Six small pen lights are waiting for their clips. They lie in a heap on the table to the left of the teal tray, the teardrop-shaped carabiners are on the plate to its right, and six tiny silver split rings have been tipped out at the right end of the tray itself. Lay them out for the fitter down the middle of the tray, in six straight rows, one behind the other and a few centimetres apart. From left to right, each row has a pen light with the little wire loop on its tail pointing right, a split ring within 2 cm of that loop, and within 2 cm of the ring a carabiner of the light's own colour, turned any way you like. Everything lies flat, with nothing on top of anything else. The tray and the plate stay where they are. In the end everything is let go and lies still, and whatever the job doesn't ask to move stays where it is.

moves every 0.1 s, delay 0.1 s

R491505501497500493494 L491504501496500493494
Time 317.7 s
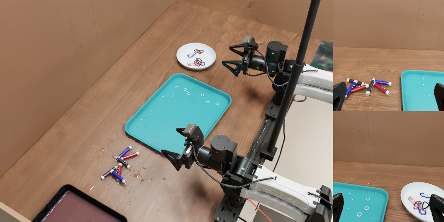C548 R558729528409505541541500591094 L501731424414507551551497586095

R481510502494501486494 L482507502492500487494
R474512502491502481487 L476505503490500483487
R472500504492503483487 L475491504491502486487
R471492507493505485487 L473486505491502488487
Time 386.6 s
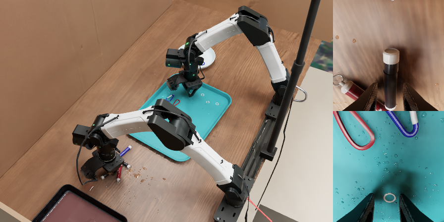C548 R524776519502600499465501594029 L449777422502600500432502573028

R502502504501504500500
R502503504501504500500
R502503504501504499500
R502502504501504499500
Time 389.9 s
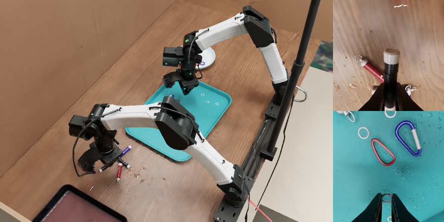C548 R518766509497600499475500597012 L450764421502600499430502572011

R476493466500512502500 L498471519503498508500
R479499465500514500500 L503471526503498509500
R480501468500516499500 L509473530503498508500
R484507479501517500500 L514476533503498507500
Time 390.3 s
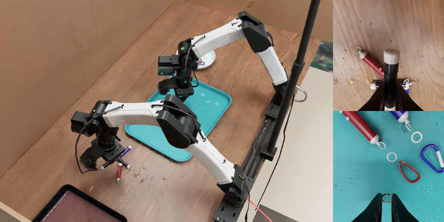C548 R513767497499600499484501599012 L452762425501600499429501571011

R488512488501517501500 L514479533504497506500
R497516497501516499500 L515480533504497506500
R503519501501514498500 L515480532504496506500
R506514501501509497500 L515479533504496506500
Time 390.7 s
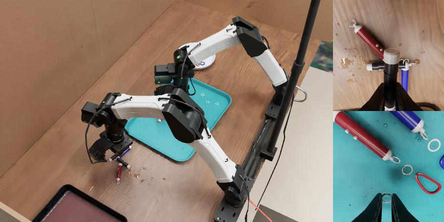C548 R512772494500600499497501600012 L459762433502600499428502570011

R504508501502506497500 L515479534504496506500
R500502500501504499500 L515479534504496506500
L516480533504496506500
R499500500501502500514 L516480533505496506500
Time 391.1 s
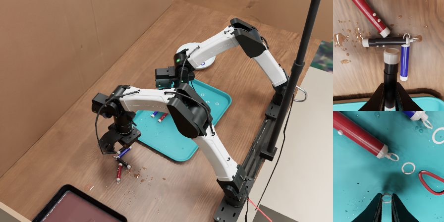C548 R514775494502600499501501600012 L465761441502600499427502568011

R499500501501501500511 L516480532505496506500
R494485500501501503505 L514480530505496506500
R489471500501501505500 L513480528505496505500
R483457499501500509500 L511481526505497505500
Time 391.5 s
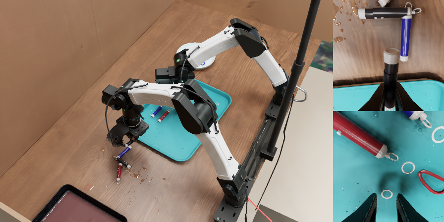C548 R515774494504600499503501600023 L471761448501600500426501567011

R479458499501500511500 L507481520504497505500
R484453504500502510500 L510481523505497505500
R490446509500505508500 L513481527505497505500
R493450523501508509507 L516481531505498505500
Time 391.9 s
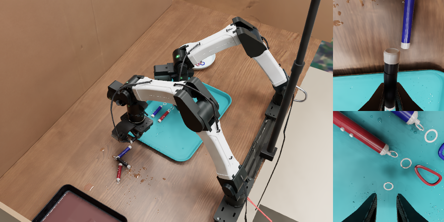C548 R514768493504600499503501600023 L474761452501600499424501565011

R493458535501510511507 L516481532505498505500
R496468540501510509500 L513481526505497505500
R503477545501510506500 L511483523505497504500
R508483545501509504500 L511485523504497504500
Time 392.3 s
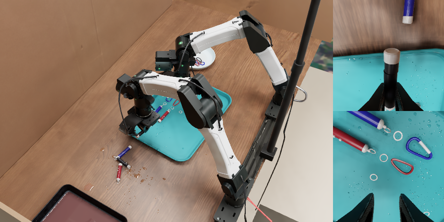C548 R513761503498600499514501599029 L480761458501600499424502564011

R509484547501508504500 L513486525504497504500
R505483534502505505500 L509486521504498504500
R504482534502504505500 L509488520504498503500
R505482538502504506500 L510490521504497503500
